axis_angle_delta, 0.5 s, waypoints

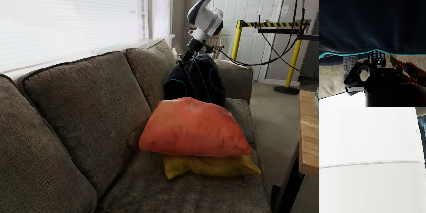R 742 -241 313, 44 26 -86, -31 94 13, 76. Camera 202 788 571, 51 -75 -41, -83 -56 0

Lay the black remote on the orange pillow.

position: 0.4 -0.4 0.0; rotation: -0.74 -0.61 -0.29 1.8; gripper: 7.5
